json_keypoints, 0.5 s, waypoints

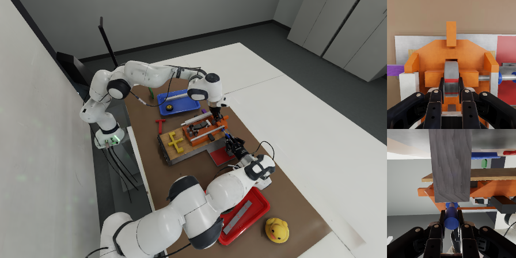R 687 -105 130, -3 100 2, -100 -3 2, 20. L 676 34 165, 19 1 -98, 4 -100 0, 23. Camera 245 -528 951, 26 55 -79, 90 -43 0
{"right": {"points": [690.8, -225.0, 127.7, 707.0, -104.4, 129.4, 666.5, -105.8, 130.3]}, "left": {"points": [652.2, 32.7, 282.5, 676.3, 12.7, 164.7, 674.7, 55.3, 164.9]}}

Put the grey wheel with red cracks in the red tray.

{"right": {"points": [691.9, -226.5, 132.1, 697.0, -106.2, 133.5, 677.0, -107.0, 133.8]}, "left": {"points": [652.5, 32.7, 284.1, 677.0, 24.6, 166.5, 676.3, 44.6, 166.7]}}
